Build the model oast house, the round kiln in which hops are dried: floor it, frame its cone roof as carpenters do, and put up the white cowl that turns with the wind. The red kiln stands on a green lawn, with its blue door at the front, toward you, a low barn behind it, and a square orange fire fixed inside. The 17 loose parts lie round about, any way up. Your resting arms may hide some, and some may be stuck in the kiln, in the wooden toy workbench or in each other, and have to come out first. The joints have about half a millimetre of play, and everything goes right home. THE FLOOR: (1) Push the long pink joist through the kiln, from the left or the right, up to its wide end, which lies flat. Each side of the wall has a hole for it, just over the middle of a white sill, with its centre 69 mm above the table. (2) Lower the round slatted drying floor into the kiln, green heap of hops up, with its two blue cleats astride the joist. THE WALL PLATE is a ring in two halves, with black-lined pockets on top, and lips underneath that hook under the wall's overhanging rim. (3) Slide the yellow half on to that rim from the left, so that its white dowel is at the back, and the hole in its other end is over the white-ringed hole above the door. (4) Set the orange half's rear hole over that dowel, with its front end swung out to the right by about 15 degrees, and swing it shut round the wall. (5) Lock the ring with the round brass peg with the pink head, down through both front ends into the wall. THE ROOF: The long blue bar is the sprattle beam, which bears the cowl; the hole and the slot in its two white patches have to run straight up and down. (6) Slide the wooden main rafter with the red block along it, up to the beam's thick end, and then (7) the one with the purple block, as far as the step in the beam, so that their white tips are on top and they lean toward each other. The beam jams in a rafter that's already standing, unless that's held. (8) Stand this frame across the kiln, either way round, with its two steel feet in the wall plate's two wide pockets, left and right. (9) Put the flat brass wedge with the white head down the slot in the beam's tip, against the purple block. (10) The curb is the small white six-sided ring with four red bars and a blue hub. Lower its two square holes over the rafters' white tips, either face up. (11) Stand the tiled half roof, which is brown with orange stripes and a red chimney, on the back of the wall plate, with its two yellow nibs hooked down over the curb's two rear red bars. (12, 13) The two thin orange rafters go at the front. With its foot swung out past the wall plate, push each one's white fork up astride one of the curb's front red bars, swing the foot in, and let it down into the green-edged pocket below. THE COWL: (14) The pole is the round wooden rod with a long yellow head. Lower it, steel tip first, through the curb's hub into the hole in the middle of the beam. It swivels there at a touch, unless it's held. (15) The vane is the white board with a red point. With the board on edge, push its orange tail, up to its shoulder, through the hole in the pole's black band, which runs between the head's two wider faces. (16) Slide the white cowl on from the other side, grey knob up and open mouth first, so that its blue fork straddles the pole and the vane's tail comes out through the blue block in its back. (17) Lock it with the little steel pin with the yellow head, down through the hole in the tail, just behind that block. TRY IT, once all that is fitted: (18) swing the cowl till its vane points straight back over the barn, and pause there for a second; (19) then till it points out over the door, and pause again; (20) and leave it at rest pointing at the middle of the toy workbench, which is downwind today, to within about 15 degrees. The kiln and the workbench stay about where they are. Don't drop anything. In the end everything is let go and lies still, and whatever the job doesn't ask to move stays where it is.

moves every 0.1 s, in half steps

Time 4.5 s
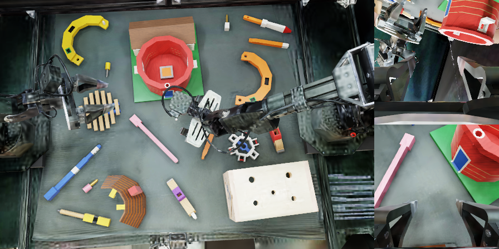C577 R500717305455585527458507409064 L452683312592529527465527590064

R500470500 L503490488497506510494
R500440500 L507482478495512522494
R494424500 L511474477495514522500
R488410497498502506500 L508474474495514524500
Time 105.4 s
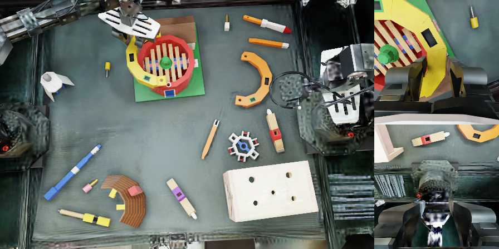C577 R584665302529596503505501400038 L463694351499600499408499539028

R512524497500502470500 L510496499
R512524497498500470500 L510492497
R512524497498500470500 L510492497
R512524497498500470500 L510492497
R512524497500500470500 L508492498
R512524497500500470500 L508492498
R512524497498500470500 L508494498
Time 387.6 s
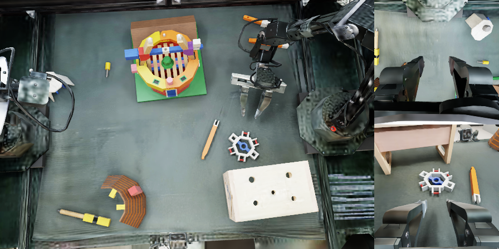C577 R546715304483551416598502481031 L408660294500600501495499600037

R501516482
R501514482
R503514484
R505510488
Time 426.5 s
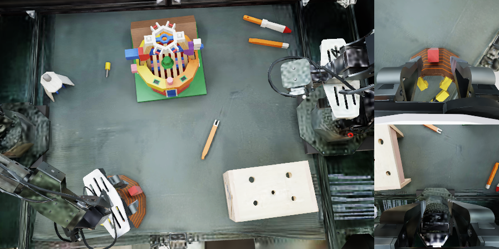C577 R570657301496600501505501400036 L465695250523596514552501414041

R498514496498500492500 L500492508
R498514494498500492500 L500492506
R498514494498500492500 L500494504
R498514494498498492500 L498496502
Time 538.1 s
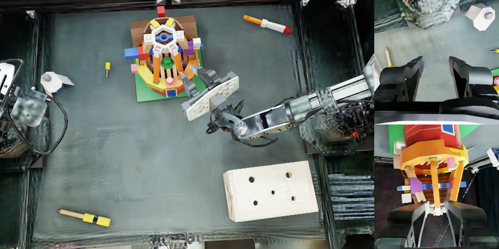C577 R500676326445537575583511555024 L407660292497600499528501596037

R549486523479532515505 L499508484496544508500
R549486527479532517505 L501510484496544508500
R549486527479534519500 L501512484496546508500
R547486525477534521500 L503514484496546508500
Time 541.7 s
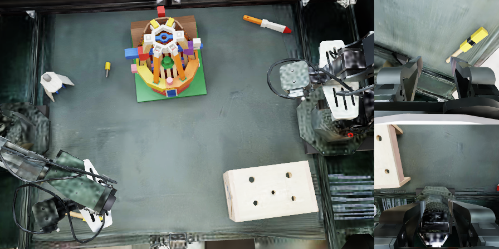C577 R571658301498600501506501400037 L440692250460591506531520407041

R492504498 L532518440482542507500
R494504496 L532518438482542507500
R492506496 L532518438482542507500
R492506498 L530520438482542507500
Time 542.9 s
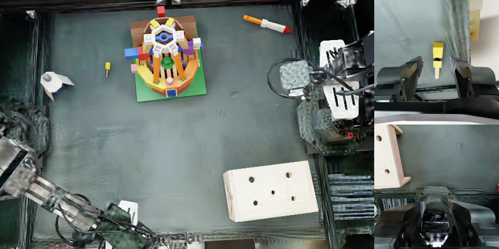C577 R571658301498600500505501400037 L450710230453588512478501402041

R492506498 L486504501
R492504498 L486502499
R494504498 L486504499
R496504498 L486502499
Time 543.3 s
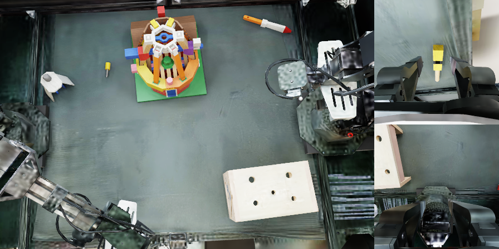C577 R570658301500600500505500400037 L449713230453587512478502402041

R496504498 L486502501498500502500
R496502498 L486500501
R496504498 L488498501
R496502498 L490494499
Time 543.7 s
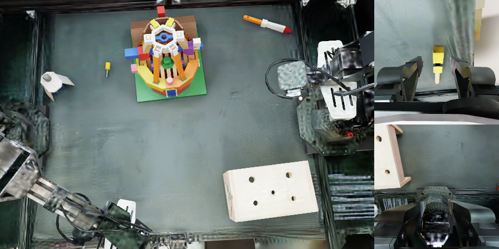C577 R570658301499600500505500400037 L448715230452587512479502402041

R496502498 L492490500
R496502498 L492486498
R496502498 L492484498
R496502498 L494486498
L494486498
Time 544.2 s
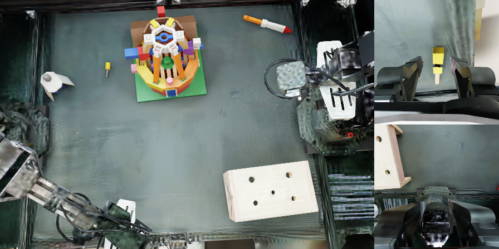C577 R570658301500600500504500400037 L448716230452587512479502402041

L494486498
L494484498
L494484498
L494484500
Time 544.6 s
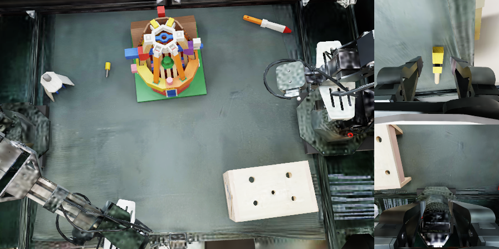C577 R570659301500600500504500400037 L447715230452587512478501402041

L496486500
L498490500
L500492500
L500492498
L500492500
L500492498
L500492500
L500492498
L500492498
L500492498
L500492498
L500492498
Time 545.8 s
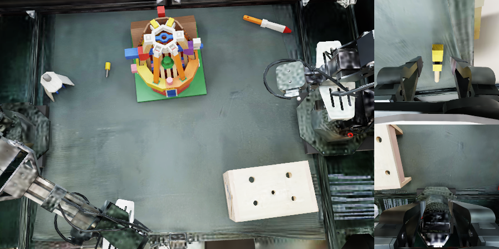C577 R570659301500600500504500400037 L447714230452587511478501402041

L500494498
hold
hold
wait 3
L494512502
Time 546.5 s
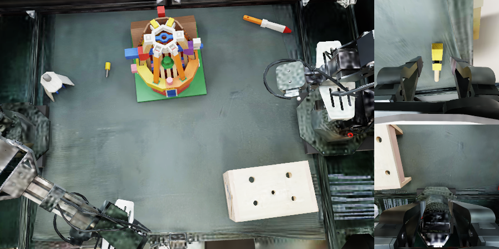C577 R570659301500600500504500400037 L447714230452587511478500402041

L486524503
L484532503
L484530503
L488526503
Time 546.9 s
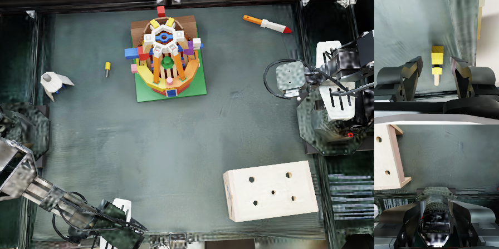C577 R570659301500600500504500400037 L444718231452587511478501402041

L492516502
L494514502
L492514502
L492516502
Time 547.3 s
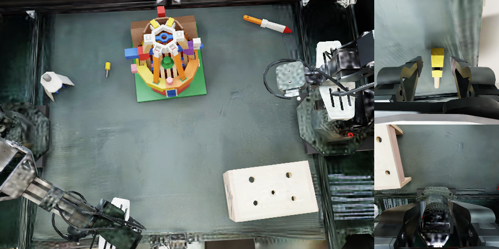C577 R570659301500600500504500400037 L443720231452587511478501402041

L490518501
L492516502
L496510500
L496508502
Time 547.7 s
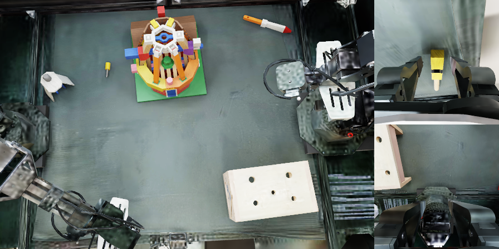C577 R570659301500600500504500400037 L442722231452587511478500402041

L498506500
L498506500
L498504500
L498504502
L498504502
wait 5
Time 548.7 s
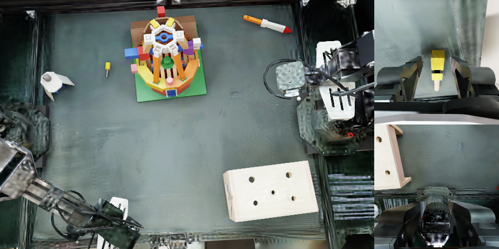C577 R570659301500600500504500400037 L442723231452587511478500402041

L500502498502500502460
L500502500502500502460
L500502500502500500472
L502504498500500500481
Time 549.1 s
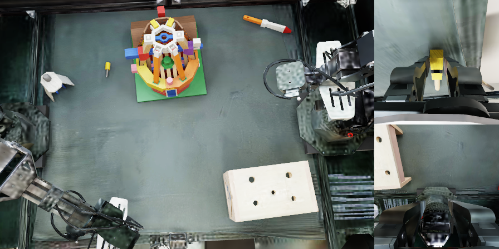C577 R570659301500600500504500400037 L441723231452587511478500402019

L502502498500500500481
L504502500500500500481
L504502500
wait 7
L500486498
L500468498
L500446500
L500430500
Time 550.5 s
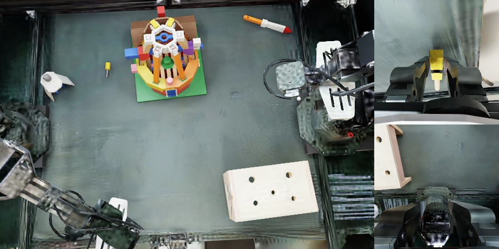C577 R570659301500600500504500400037 L441718231451586512477500403019

L507412516500496492490
L512402537501492484490
L519396559501486476490
L521400579504482472490
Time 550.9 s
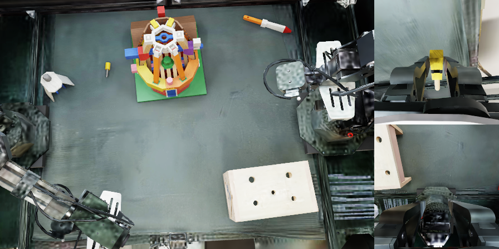C577 R570659301500600500504500400037 L444702237460591510481503402019

L523406591504478468490
L521410593506478468490
L523416593506476466490
L525420594506474464490
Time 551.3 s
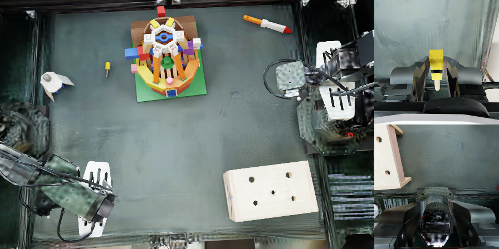C577 R570659301500600500504500400037 L448686251478597509495508400019

L527422594506474464490
L529426592506474464490
L529432590508474464490
L531434588508474464490
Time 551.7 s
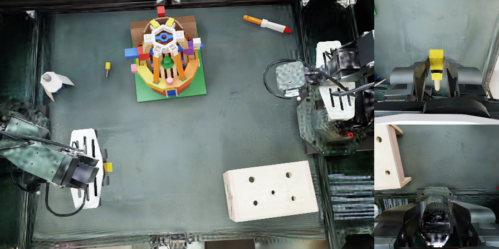C577 R570659301500600500504500400037 L453672266500600510511510401019

L533436586508474464490
L535436584508472464490
L537436584508472464490
L539432584508474464490
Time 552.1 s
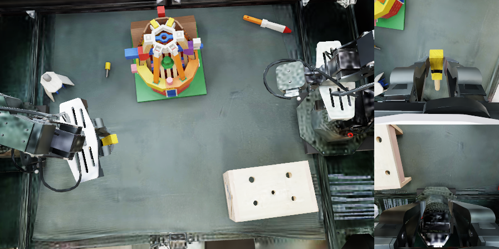C577 R570659301500600500504500400037 L459661280519597516528510404019

L543430587510474465490
L545430587510472463490
L545430589510472463490
L545430591510472463490
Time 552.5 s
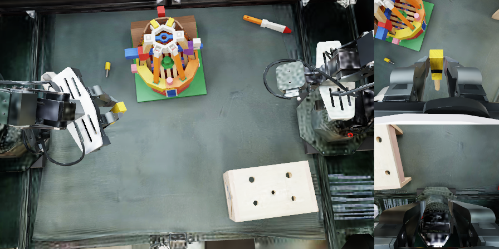C577 R570659301500600500504500400037 L465649294536590525544508410019

L547432595512474465490
L548430597514474463490
L543438593514476467490
L539448584514480471490
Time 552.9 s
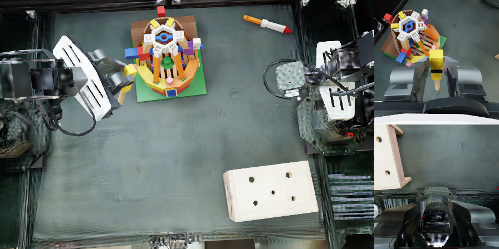C577 R570659301500600500504500400037 L472638309549579538557504418019

L536456576512482475490
L536460576513484477490
L535464580513484477490
L533466580513484477490
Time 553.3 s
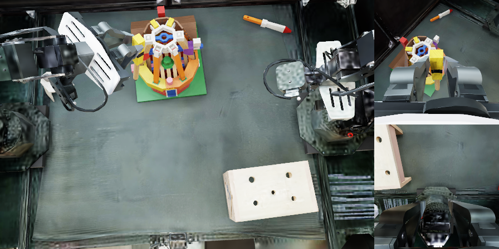C577 R570659301500600500504500400037 L477632320555570546563502422019

L535470582515484477490
L535474584515486479490
L533478580515488481490
L523484559511492487490
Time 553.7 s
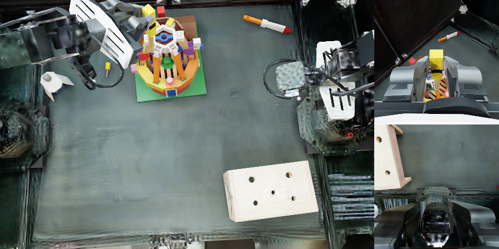C577 R570659301500600500504500400037 L482628334558558556569500428019

L519492549511494489490
L517498545511496491490
L517506545508496492490
L512512543506496494490
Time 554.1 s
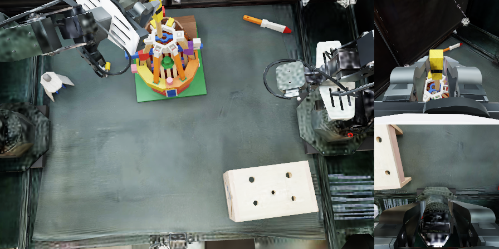C577 R570659301500600500504500400037 L485626340561552560571500429019

L510512535506496496490
L507516524
L505522514
L503526510
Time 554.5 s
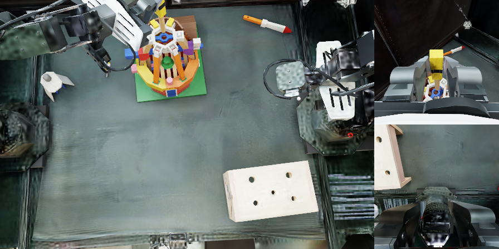C577 R570659301500600500504500400037 L486628343561550562571500430019

L501528510
L502526508
L499520510
L500512508
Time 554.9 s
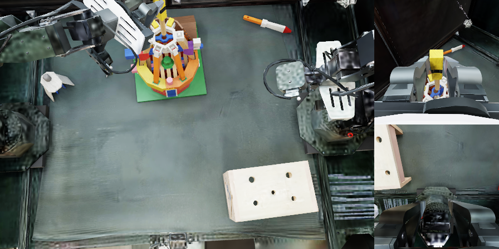C577 R570659301500600500504500400037 L486631343561550562571500430019

L499506510
L499506510
L499506510
L500506508
L500506508
L500506506
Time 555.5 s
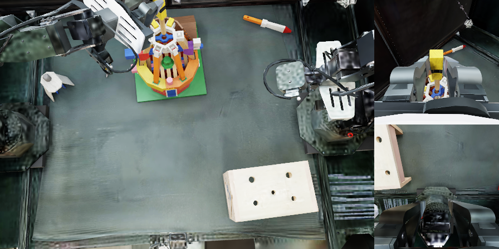C577 R570659301500600500504500400037 L486631344561550562571500430019

L502504504
hold
hold
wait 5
L500504500
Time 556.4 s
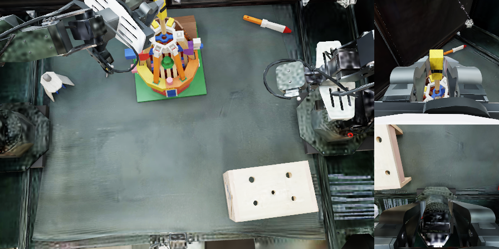C577 R570659301500600500504500400037 L486631344560550562572501430019

L500508500
L498512498
L498516500
L500510498
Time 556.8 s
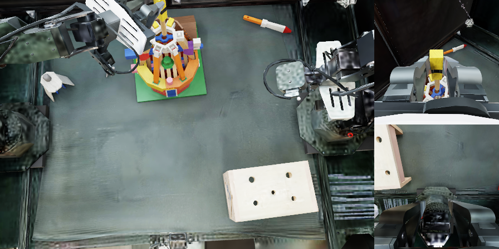C577 R570659301500600500504500400037 L486633344560550562572500430019

L500506498
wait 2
L498506498500500502490
L498510498
L498512498
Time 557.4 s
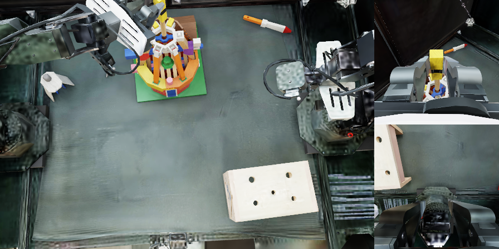C577 R570659301500600500504500400037 L486634344560550563572501431019

L500516498
L500516498
L502516496
L502514496
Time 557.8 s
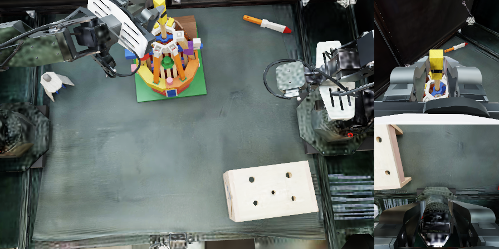C577 R570659301500600500504500400037 L486637344560550563572501431019

L500514498
L500510498
L500508498
L500504496
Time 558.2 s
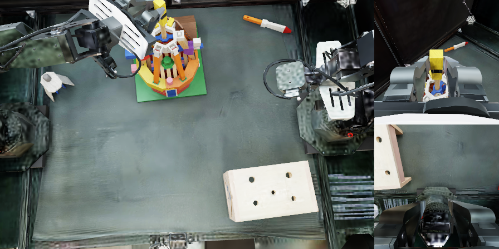C577 R570659301500600500504500400037 L486638344560550563572501431019

hold
hold
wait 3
L500510498
L502522496
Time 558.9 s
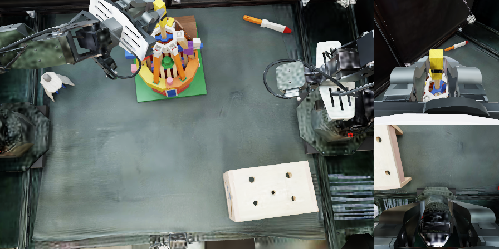C577 R570659301500600500504500400037 L486639344560550563572501431019

L502528496
L502528496
L502532496
L502532494
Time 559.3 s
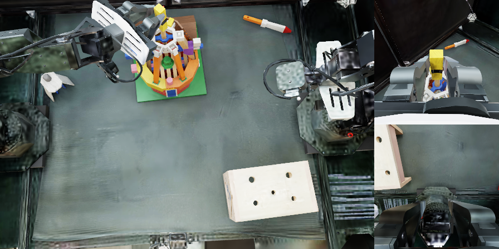C577 R570659301500600500504500400037 L486644344560550563572501431019

L502522496
L502520496
L502518498
L502518498
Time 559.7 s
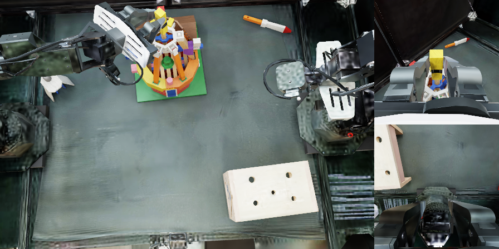C577 R570659301500600500504500400037 L486647344560550563572501431019

L502516496
L502516498
L504514496
L502514496
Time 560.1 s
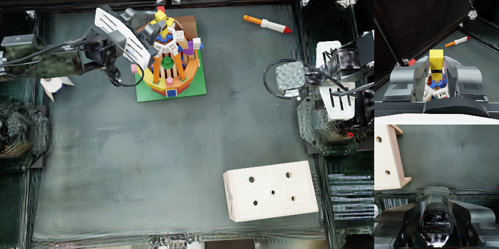C577 R570659301500600500504500400037 L486649344560550563572501431019

L502514496
L502516498
L502520498
L502516498
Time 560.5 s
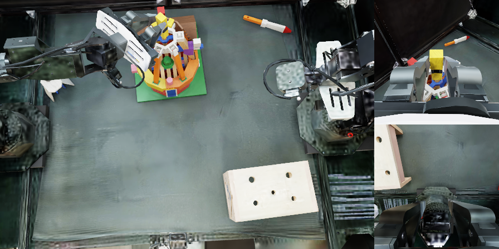C577 R570659301500600500504500400037 L486651343560549563572501431019

L502508498
L502506498
L500506498
L500506498
L500506498
L500506498
L500506498
L500506500
L500506500
L502504500
L500506498
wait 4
R506502504496514502500
R512504507494530502500
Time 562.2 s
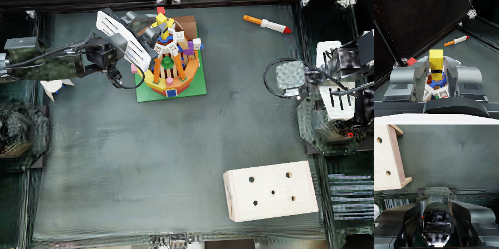C577 R570659301500600499500499400037 L486651343560549563572501430019

R515506511492544502500
R516510509490546501500
R514512509490546501500
R512514509490544501500
